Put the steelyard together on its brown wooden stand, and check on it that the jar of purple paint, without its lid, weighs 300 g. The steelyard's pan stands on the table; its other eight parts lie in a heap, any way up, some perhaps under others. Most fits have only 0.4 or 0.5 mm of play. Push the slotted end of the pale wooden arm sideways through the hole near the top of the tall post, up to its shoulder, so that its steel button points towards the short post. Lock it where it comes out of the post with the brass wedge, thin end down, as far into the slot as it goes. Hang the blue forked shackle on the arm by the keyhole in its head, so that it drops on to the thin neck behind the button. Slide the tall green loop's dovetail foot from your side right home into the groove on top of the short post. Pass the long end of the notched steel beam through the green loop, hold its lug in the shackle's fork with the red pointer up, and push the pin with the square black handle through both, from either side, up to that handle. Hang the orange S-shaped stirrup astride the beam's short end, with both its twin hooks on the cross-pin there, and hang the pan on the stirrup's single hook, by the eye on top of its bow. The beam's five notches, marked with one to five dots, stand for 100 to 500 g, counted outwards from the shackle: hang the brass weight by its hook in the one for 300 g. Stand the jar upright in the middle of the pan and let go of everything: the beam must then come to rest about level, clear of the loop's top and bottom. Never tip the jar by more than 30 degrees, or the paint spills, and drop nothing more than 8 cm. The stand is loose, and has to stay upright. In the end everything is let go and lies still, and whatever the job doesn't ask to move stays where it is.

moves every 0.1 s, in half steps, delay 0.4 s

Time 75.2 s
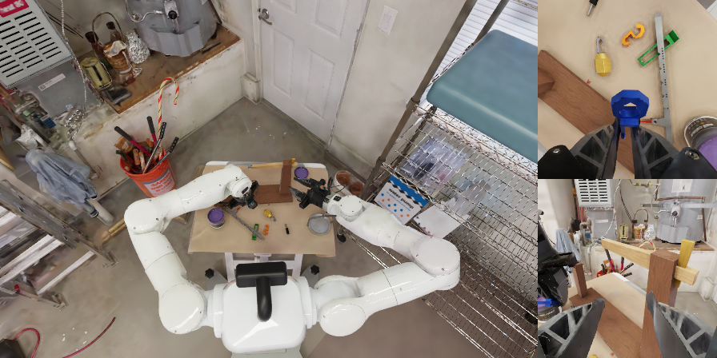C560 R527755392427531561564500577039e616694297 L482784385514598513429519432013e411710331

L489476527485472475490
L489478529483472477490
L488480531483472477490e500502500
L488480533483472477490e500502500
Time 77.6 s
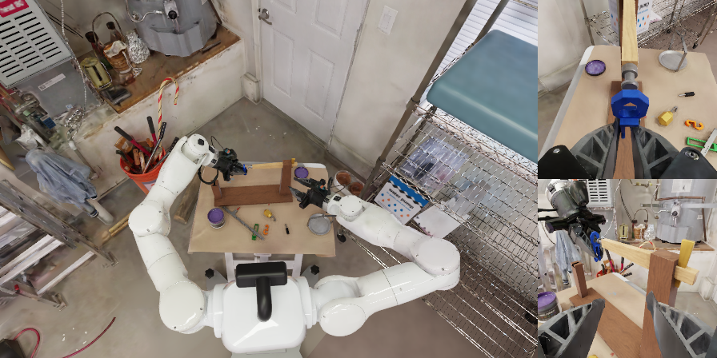C560 R527755392427531561564500577039e616694297 L480767409571570505508499400013e412718332

L506500500
L512498499
L516498499
L512498499
L506498498
hold
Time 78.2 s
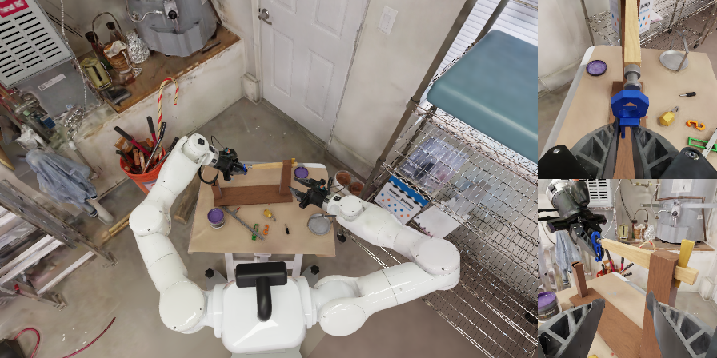C560 R527755392427531561564500577039e616694297 L480767410571570506509499400013e413718332

hold
hold
hold
hold
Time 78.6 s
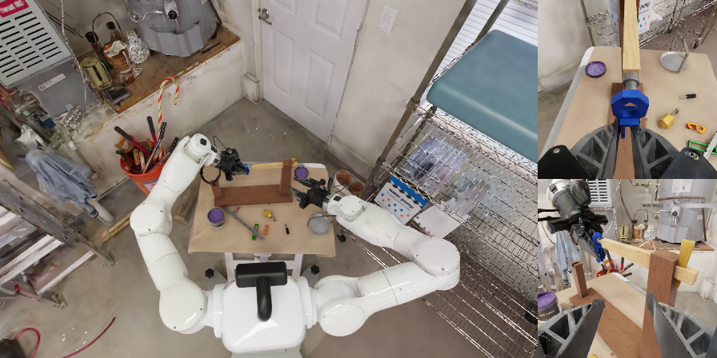C560 R527755392427531561564500577039e616694297 L482767410571570505509499400013e413718332

hold
hold
L500498500
L502496500
L504496500
L506498500
L508500500
L510500500
L508500500
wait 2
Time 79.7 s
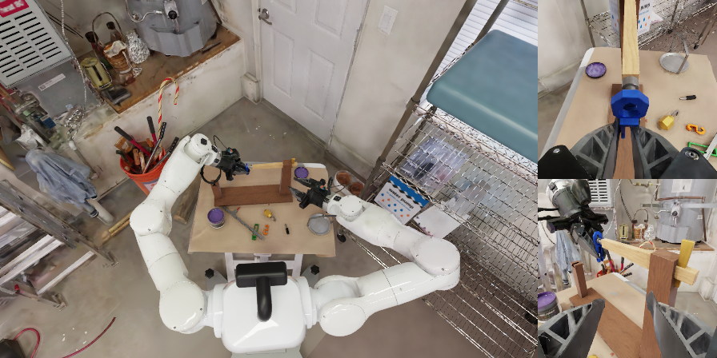C560 R527755392427531561564500577039e616694297 L482766410571570506509499400013e413718332

hold
L502502500
L504502500
L510502500
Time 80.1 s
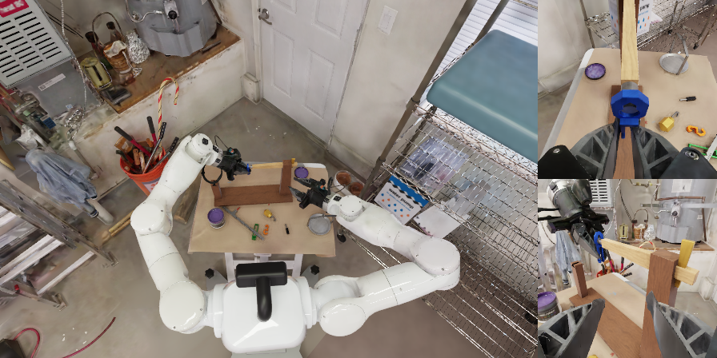C560 R527755392427531561564500577039e616694297 L484766410571570506509499400013e414718332

L514502501
L508502500
hold
L500508500
L500514498
L500516498
L500516498
